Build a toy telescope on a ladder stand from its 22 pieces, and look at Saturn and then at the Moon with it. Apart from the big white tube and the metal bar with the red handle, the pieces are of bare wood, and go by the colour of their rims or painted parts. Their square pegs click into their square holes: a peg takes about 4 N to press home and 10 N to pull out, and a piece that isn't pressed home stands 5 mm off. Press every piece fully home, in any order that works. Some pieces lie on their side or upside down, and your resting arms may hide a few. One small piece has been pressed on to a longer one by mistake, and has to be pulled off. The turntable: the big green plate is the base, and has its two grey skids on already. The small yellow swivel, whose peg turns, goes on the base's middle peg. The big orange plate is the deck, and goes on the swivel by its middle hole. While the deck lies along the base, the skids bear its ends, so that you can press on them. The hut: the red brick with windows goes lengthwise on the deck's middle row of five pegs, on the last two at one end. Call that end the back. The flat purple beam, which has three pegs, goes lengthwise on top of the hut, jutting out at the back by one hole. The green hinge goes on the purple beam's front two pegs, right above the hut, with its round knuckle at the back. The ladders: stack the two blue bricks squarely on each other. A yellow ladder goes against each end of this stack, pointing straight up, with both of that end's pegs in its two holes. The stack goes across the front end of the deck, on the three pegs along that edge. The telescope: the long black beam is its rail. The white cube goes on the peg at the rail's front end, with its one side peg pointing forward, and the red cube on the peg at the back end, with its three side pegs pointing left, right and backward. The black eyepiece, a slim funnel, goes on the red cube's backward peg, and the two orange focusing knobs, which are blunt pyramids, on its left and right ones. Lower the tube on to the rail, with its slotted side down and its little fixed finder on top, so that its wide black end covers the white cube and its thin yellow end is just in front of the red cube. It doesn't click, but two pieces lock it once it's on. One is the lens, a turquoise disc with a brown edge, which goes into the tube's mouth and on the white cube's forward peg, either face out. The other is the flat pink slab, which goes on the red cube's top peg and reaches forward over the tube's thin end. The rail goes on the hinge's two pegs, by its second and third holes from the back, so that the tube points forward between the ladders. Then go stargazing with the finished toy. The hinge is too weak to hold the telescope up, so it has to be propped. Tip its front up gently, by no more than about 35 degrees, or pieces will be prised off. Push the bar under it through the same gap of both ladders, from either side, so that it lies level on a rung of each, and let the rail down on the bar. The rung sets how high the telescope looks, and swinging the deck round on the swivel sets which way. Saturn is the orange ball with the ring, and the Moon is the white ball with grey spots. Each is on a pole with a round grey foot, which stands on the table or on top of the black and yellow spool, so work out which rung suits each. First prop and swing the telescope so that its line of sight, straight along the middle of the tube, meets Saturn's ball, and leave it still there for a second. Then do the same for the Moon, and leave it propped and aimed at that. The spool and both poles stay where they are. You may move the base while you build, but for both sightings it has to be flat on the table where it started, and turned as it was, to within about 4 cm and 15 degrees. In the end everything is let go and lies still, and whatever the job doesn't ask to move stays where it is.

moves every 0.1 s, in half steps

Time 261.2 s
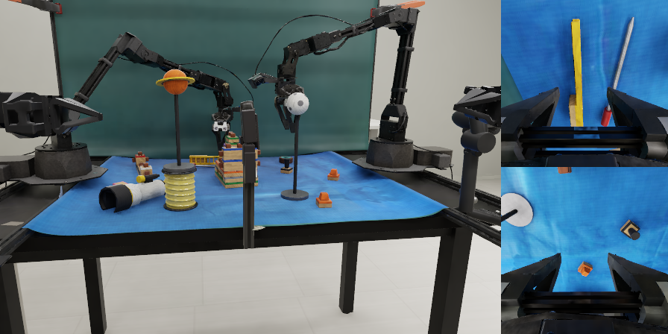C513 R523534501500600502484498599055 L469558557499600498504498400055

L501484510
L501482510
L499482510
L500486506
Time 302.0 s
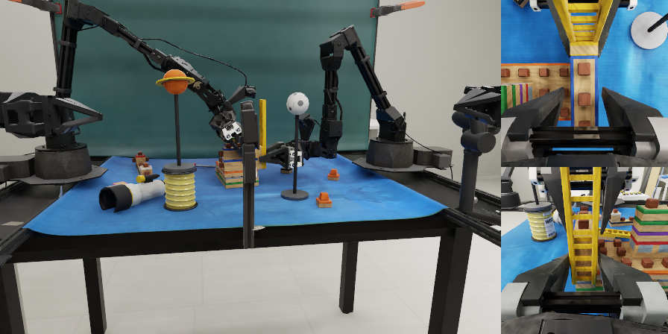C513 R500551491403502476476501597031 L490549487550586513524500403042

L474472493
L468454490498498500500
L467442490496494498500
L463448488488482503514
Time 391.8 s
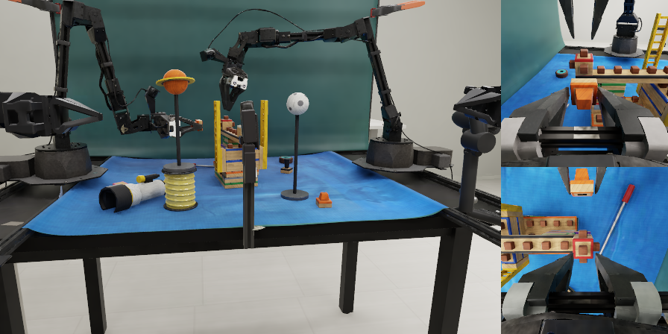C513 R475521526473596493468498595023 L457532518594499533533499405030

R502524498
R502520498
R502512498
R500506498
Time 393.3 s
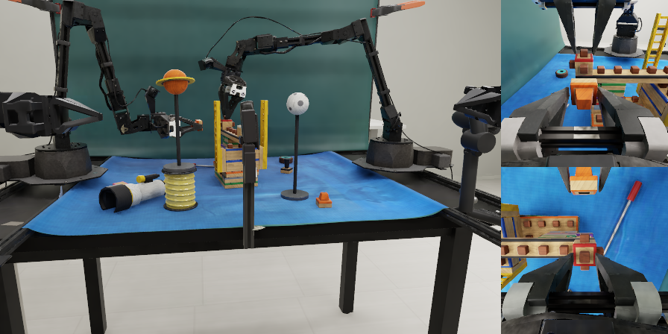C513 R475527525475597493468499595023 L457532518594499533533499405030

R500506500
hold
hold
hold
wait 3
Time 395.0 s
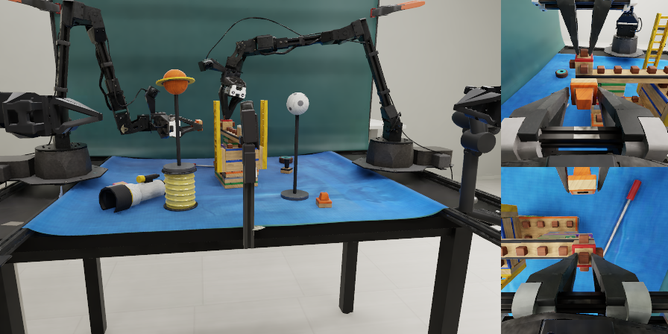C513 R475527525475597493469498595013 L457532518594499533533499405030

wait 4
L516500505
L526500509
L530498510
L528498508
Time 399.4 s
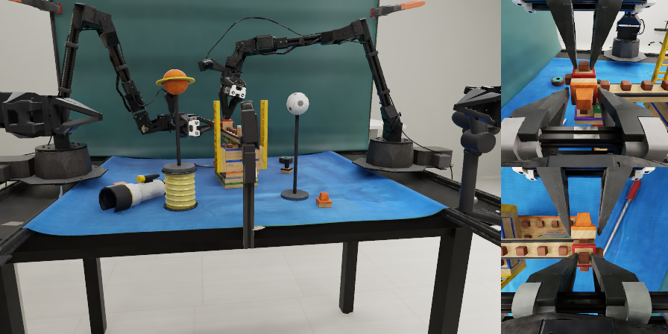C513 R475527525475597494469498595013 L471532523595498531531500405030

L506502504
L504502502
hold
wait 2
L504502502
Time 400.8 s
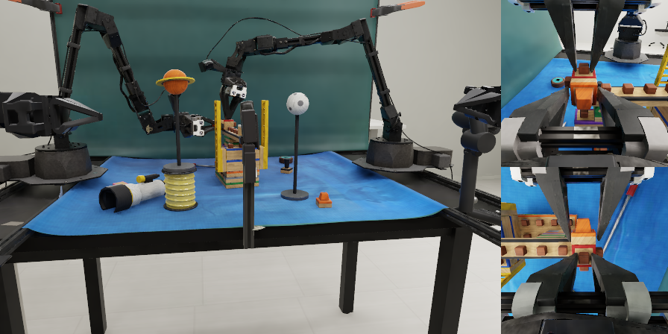C513 R476527526477597494469499595013 L473532524595498531531499405030

R492498496 L514498503
R492500494 L512498501
R492500494 L512496499
R492500494 L512498499
R492500494 L512498499
R492500494 L506500498
R492500494 L500498496
R492500492 L494498492
R492500494 L492498494
R492498494 L492500494
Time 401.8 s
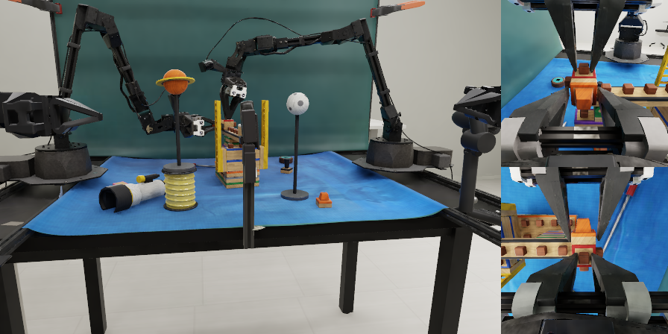C513 R476527526477597494469499595013 L473532524595498532532498405030

R494500494 L494498494
R494500494 L494498496
R494500494 L494500496
R494498494 L494500496
R496500496 L496498496
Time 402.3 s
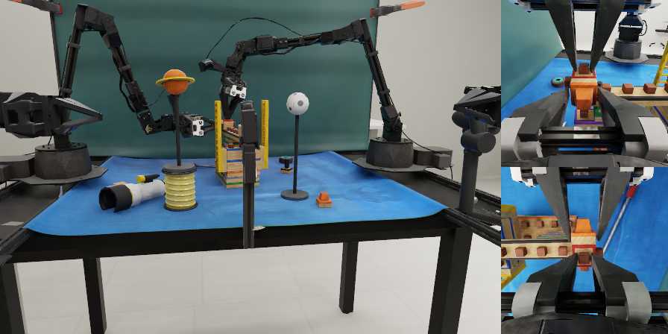C513 R475527526476597494469498595013 L473532524595498532532499405030

R496500496 L496500498
R498500496
hold
hold
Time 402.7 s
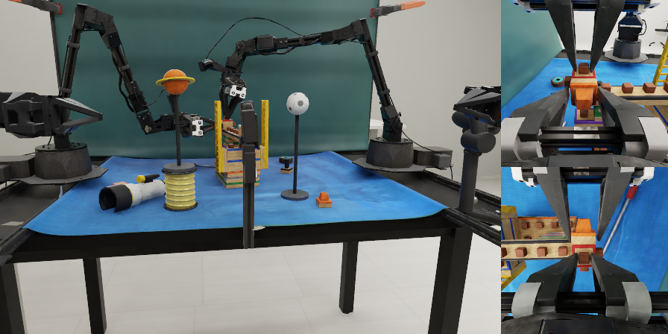C513 R475527526475597494469498595013 L473532524595498531531499405030

hold
hold
R500500498498500500514
R500500498498500500513
R500500498500500500509
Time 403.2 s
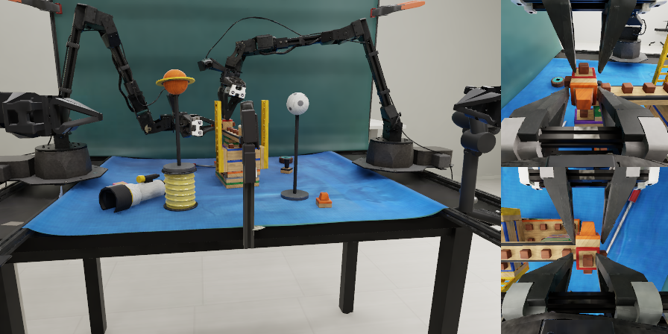C513 R474527524475596492468499595024 L473532524595498531531499405030

R503500510
R503500510
R503502510
R509480511
R515456513
R524422499500500500532
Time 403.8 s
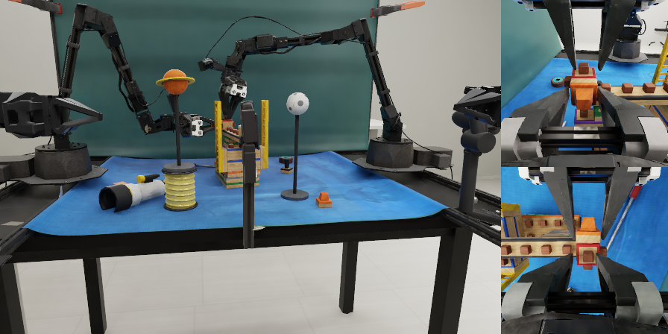C513 R476525524478597493467499595031 L473532524595498531531499405030

R531392482500498502532
R538380460502494504519
R545382440502492504500
R554388429502490502500
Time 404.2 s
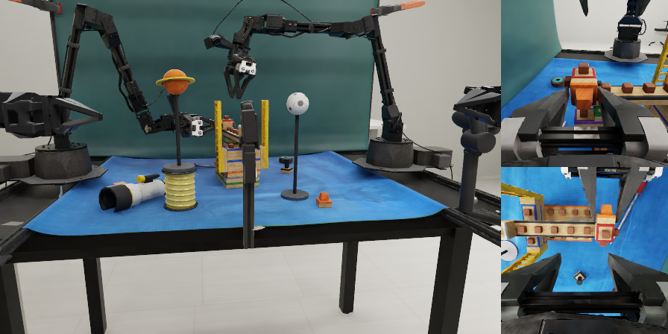C513 R483509517479597492464500593056 L473532524595498531531499405030

R560388431502490502500
R566392438502492502500
R571398444502494500500
R579402444504492500500
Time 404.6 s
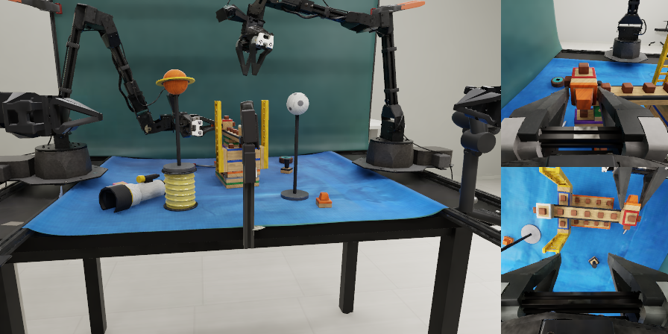C513 R495492505481598492458499591056 L473532524595498531531499405030

R583410443504490500500
R577426448504488500500
R569442454504488498500
R564454460504490498500
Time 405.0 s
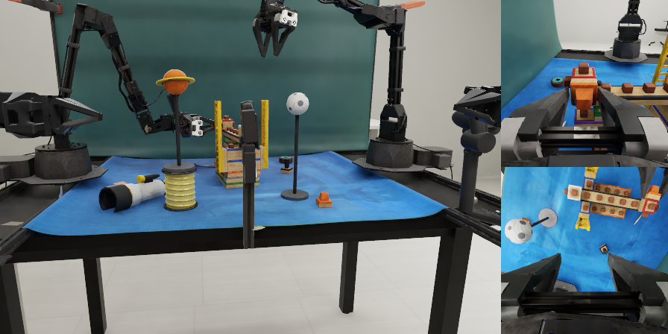C513 R508481494484598493451498587056 L473532524595498531531499405030

R542468474502494500500
R542476472504490498500
R550478467504486496500
R563478455506482494500
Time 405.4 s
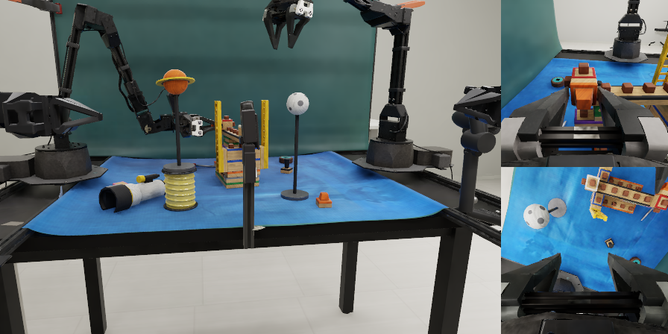C513 R516477488487599494444497583056 L473532524595498531531499405030

R544482468504488498500
R542496470506486494500
R548504465508482492500
R554508457508478492500
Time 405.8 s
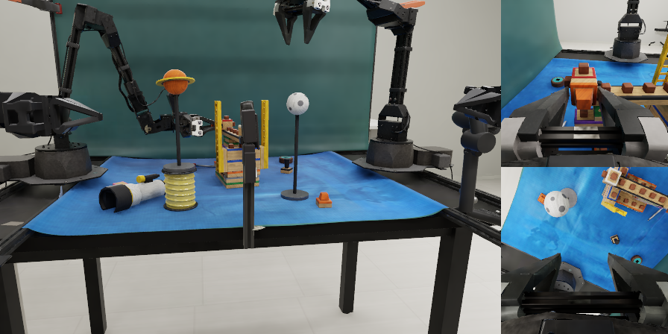C513 R525476481490599496435496576056 L473532524595498531531499405030

R559514449508472492500
R559522453511470491500
R544520464511474491500
R542526464513474491500
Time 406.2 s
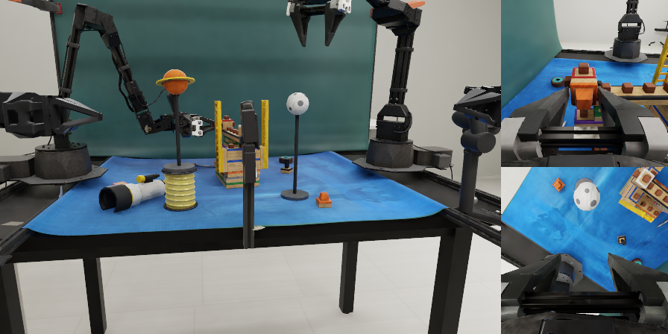C513 R534479472495600500422496563056 L473532524595498531531499405030

R546534461513470491500
R536530468510476493500
R536534466510474495500
R536542464512472493500
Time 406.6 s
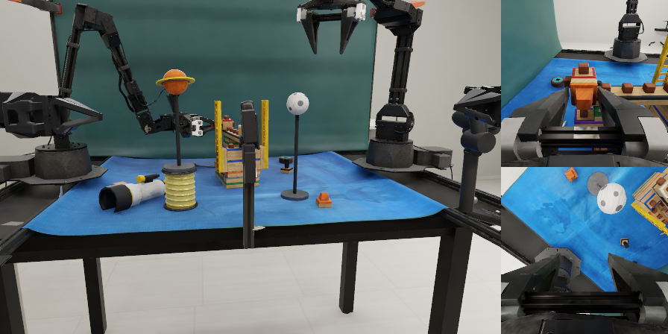C513 R541484465499600506413496549056 L473532524595498531531499405030

R530536470510474495500
R528544468512474495500
R524558465514474495500
R520556465514476495500
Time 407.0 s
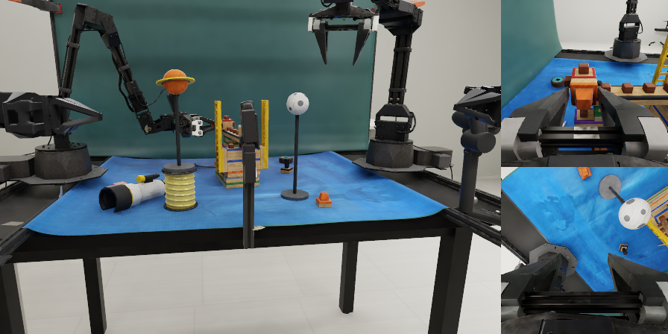C513 R547491458500599511406496533056 L473532524595498531531499405030

R512564465512476495500
R506572466514478495500
R504578464514478495500
R498582468512480495500
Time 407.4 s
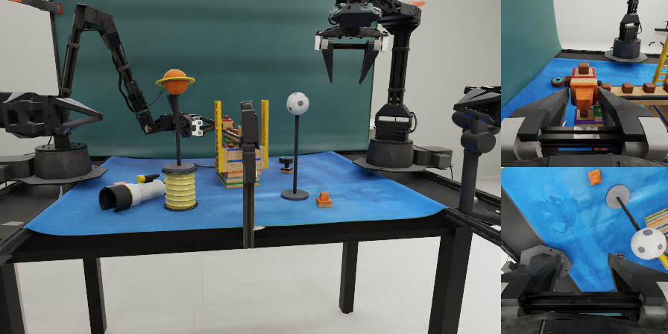C513 R549503451500599517402497519056 L473532524595498531531499405030

R490584469510482497500
R485584473510484499500
R489558483508490498500
R487560487506492498500
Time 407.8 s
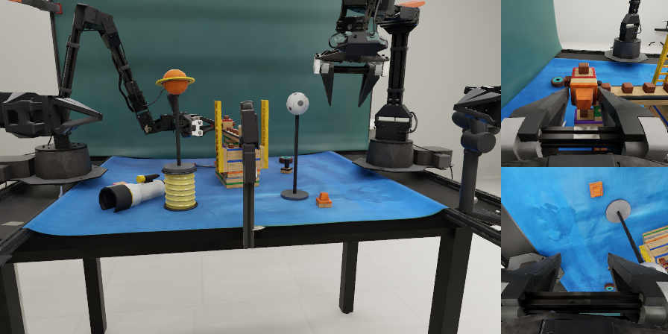C513 R547514447499598521401497510056 L473532524595498531531499405030

R481568489506492498500
R475582487508492498500
R482556493506496498500
R482558495506496498500
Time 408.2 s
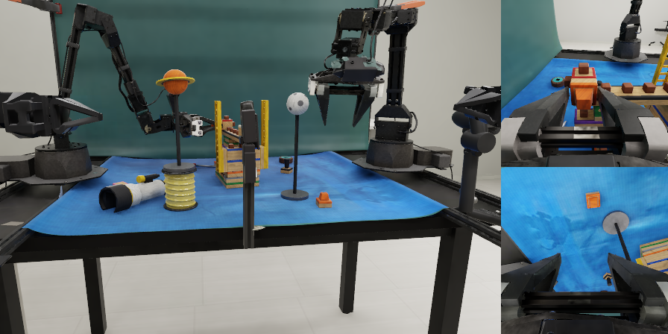C513 R544525444498597522400497506056 L473532524595498531531499405030

R480570495506494498500
R474584495506492498500
R482558501504496498500
R484558505504496498500
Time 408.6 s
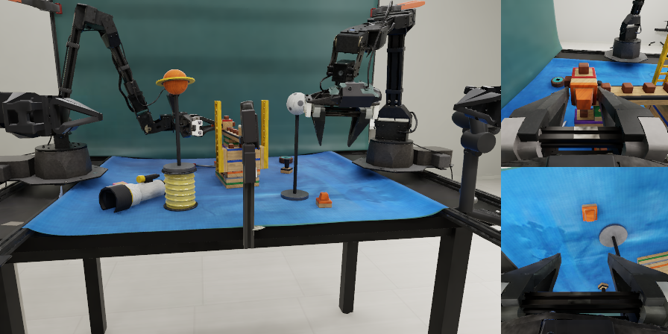C513 R542536441498597524400497501056 L473532524595498531531499405030

R484566505504496496500
R482574507506496496500
R481562509
R485550511504498498500
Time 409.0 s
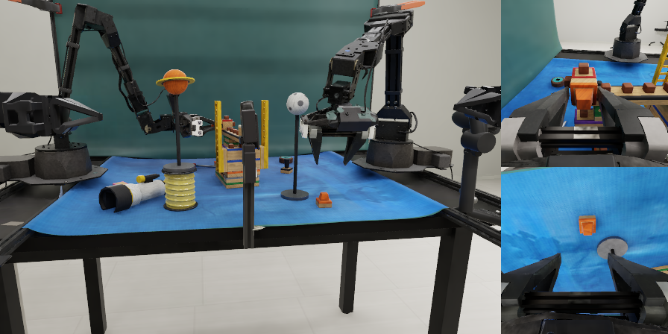C513 R540546441498597525400499498056 L473532524595498531531499405030

R489544515
R491538516
R491532516
R491526514502500498500
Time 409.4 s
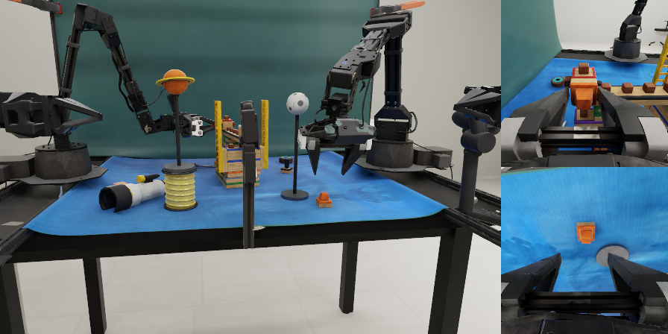C513 R539552441498597525400499496056 L473532524595498531531499405030

R491524514
R491522516
R493524514504500498500
R491522514
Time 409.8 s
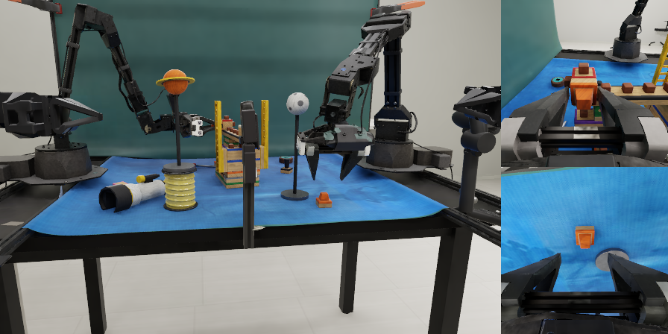C513 R539555441498597525400499496056 L473532524595498531531499405030

R493516514
R493510514
R495506514
R493506514
R495506514
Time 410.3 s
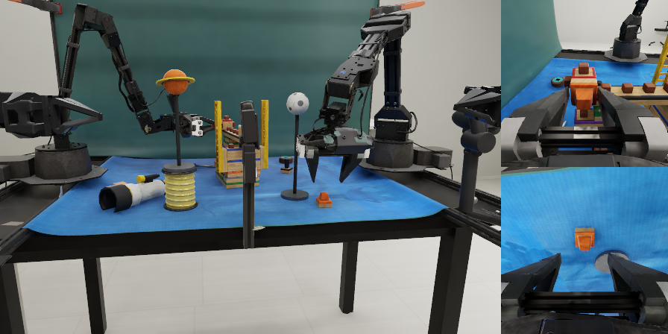C513 R539556441498597525400499495056 L473532524595498531531499405030

R495506514
R495504510
R498502506
hold
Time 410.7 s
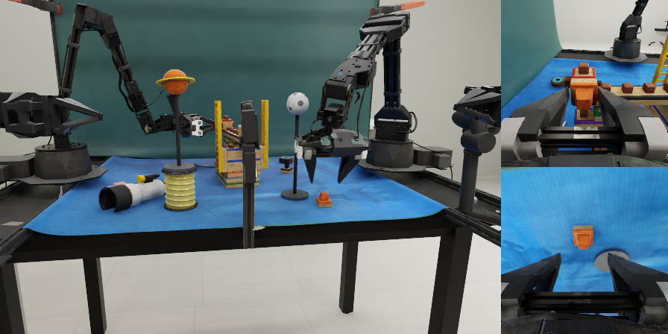C513 R538557443499597526400500496056 L473532524595498531531499405030

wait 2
R502522506500498500495
R501538510502498502495
R501538510
R502534508
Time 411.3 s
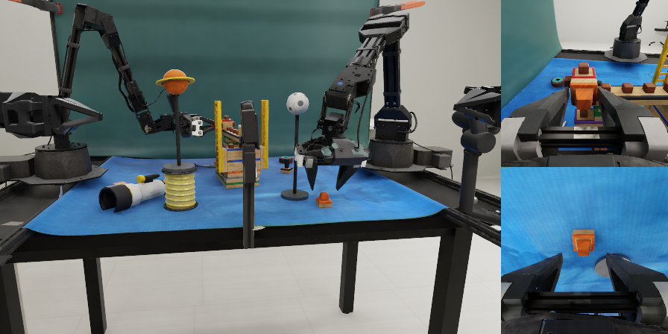C513 R538562444498596527400499494052 L473532524595498531531499405030

R501530510
R500528508
R500520506
R500516506
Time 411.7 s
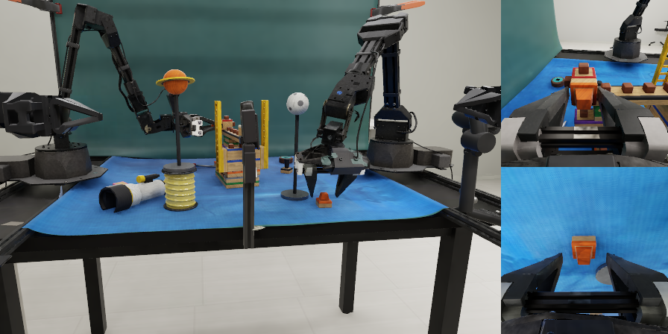C513 R538566445498596527400499494052 L473532524595498531531499405030

R500514504
R500516504
R500516504
R500518506
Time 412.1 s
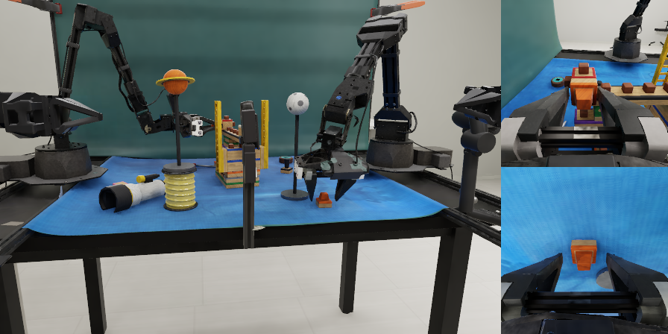C513 R538569446498596527400499494052 L473532524595498531531499405030

R500512504
R500506502
hold
hold
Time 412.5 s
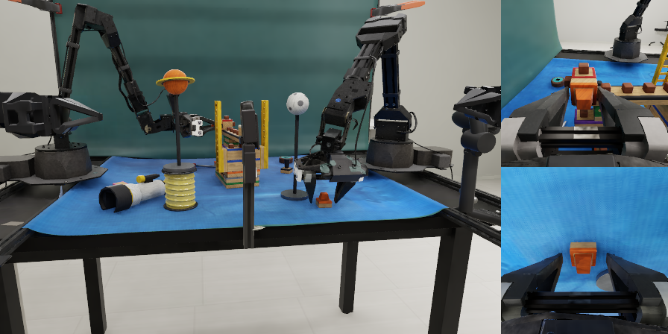C513 R538570446498596527400499494052 L473532524595498531531499405030

hold
hold
R502500502500500500468
R502500500500500500468
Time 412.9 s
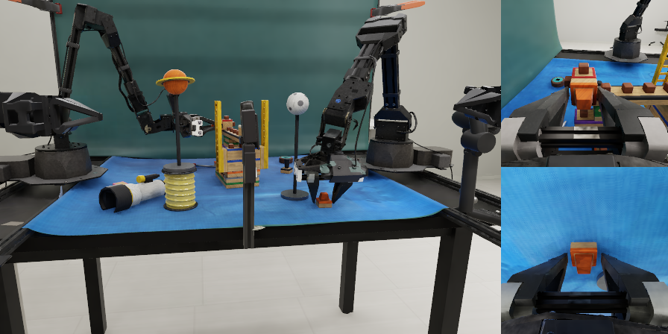C513 R538570447498596527400499495034 L473532524595498531531499405030

R500500500500500500482
R500498498500498500490
R500500498500500500490
R500500500500500500490
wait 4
R500478500
R502456498
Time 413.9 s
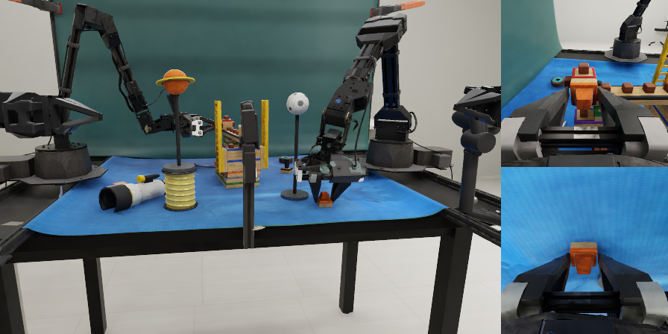C513 R539569447498596529400500495030 L473532524595498531531499405030

R520430507494502496490
R537412514488504491490
R555424525485506489490
R564442534485508487490
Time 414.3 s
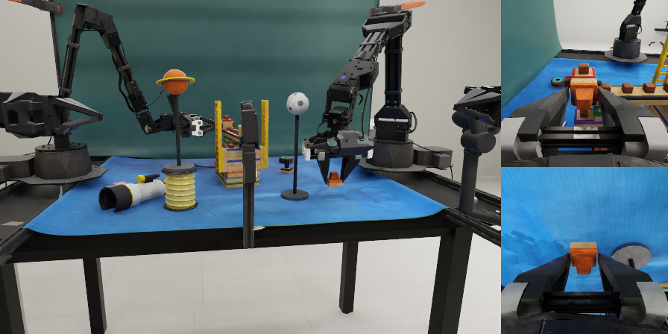C513 R546557450504597523400505498030 L473532524595498531531499405030

R564456534487508485490
R566460536485510483490
R570466538483510481490
R562472536483510483490
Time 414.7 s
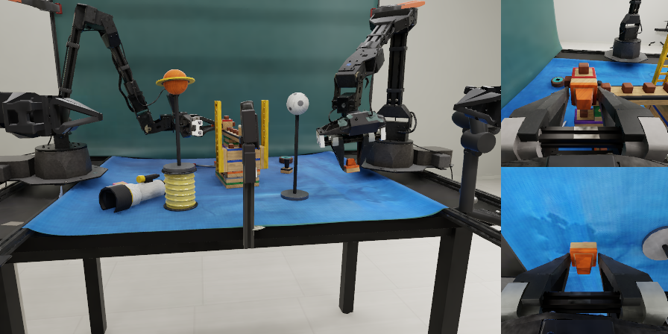C513 R557551456515598514401514502030 L473532524595498531531499405030

R554474531477514483490
R552476531471518480490
R541476526467522480490
R531480520465522482490
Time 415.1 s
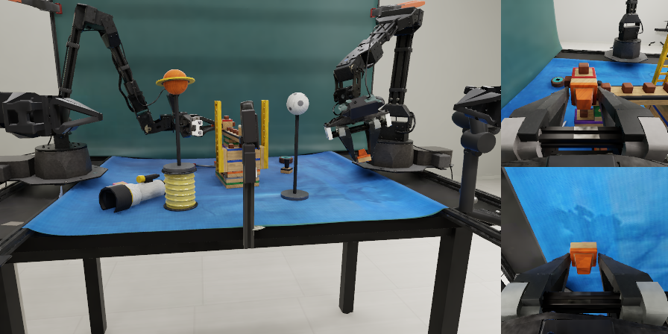C513 R566547462526597495404526509030 L473532524595498531531499405030

R522482509463522486490
R514482505463524488490
R506480502462526492490
R500480500464526496490
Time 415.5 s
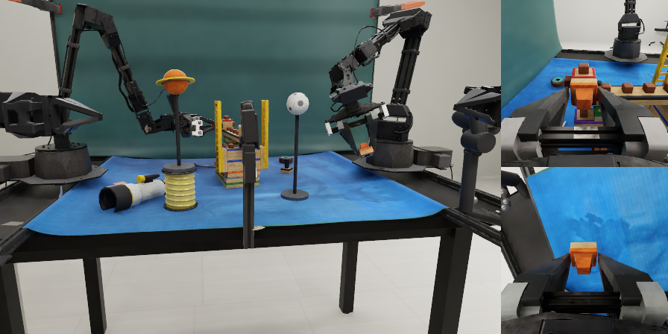C513 R567543464528591470407534515030 L473532524595498531531499405030

R490480497464526500490
R484478497464526502490
R476478499464528504490
R472478500466528506490
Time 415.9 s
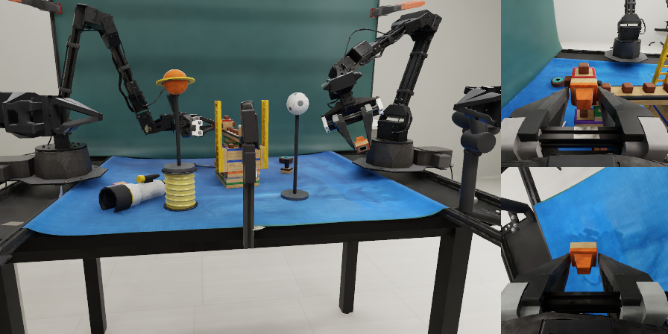C513 R564539464519583448409534522030 L473532524595498531531499405030

R468476502467530508490
R464476504469530510490
R458476508469530514490
R455476512471530516490
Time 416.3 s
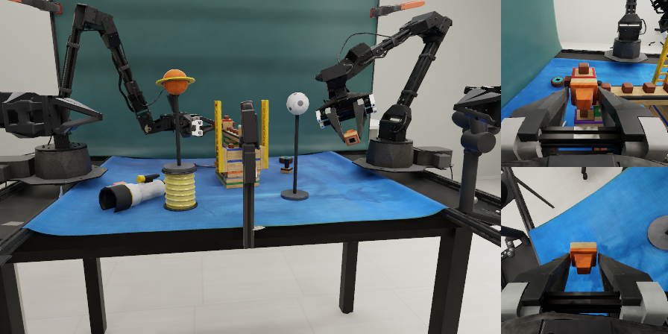C513 R557534466501573432410531532030 L473532524595498531531499405030

R451476515473532517490
R449474519473532517490
R447474525475532519490
R444474529477534519490
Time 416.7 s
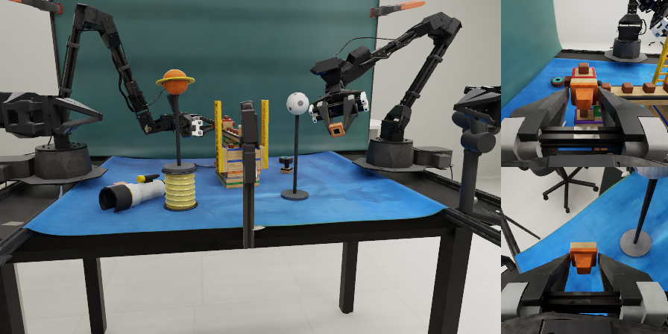C513 R549529470478561424414524544030 L473532524595498531531499405030

R440474535481534521490
R440474539481534521490
R437476545483534521490
R435476550485536521490
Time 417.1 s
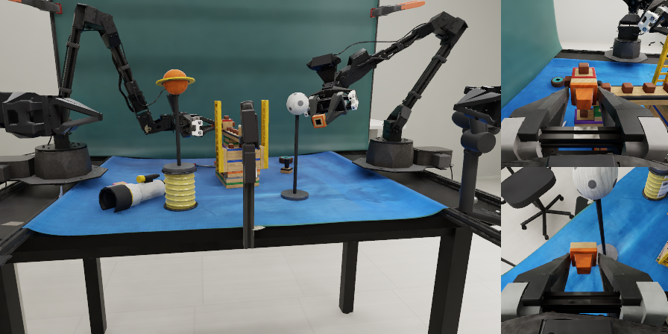C513 R538524478454549426421516559030 L473532524595498531531499405030

R456486536489524513490
R456488538489522511490
R449488545489524513490
R453490545491524512490
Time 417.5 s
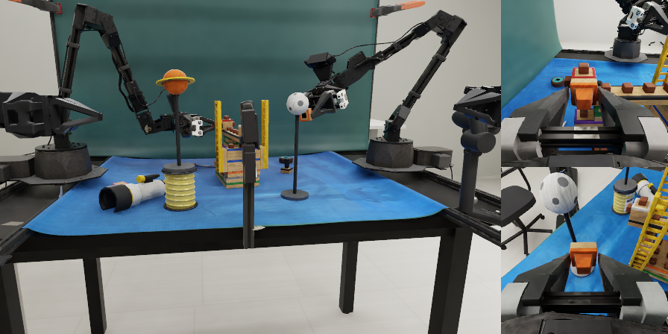C513 R530521485440540431429511569030 L473532524595498531531499405030

R451490551491524510490
R447490555493524512490
R443490561493526512490
R438492563495524512490
